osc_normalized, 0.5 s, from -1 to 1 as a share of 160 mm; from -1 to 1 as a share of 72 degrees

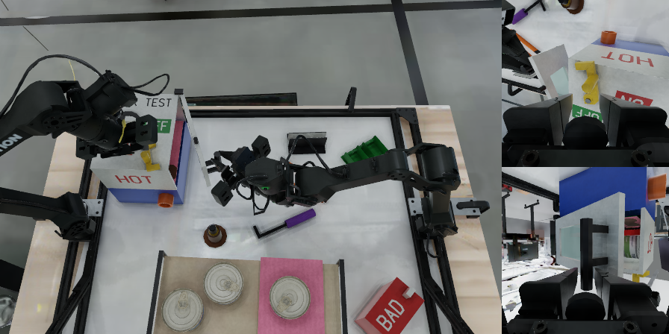R 119 87 206, 59 76 -26, -79 61 0, 19. L 101 256 286, 17 -34 -92, -3 94 -35, 29. Camera -304 9 1034, 43 0 -90, -1 -100 -1

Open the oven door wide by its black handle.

[0.098, -0.141, 0.000, -0.004, 0.000, 0.050, 0.53, 0.000, 0.000, 0.000, 0.000, 0.000, 0.000, 0.28]
